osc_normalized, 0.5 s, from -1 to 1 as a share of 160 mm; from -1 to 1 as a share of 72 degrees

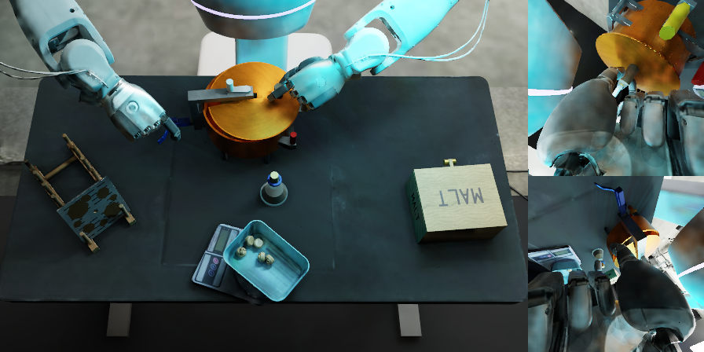R 393 -189 206, -12 22 -97, -86 -50 0, 35, tips -49 -75 199, -46 -121 201, -24 -78 97, -3 -79 92, 16 -86 82. L 283 54 179, -31 -54 -78, 88 -48 -2, 16, tips -42 85 192, -42 112 193, -24 80 99, -4 81 93, 15 86 83. Camera 988 7 1223, -43 1 -91, 2 100 0

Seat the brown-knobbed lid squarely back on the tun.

[0.000, 0.000, 0.000, 0.000, 0.000, 0.000, 0.23, 0.000, 0.000, 0.000, 0.000, 0.000, 0.000, 0.000, 0.000, 0.000, 0.000, 0.000, 0.000, 0.000, 0.000, 0.000, 0.002, -0.070, -0.064, 0.000, 0.000, 0.000, 1.00, 0.000, 0.000, 0.000, 0.000, 0.000, 0.000, 0.000, 0.000, 0.000, 0.000, 0.000, 0.000, 0.000, 0.000, 0.000]
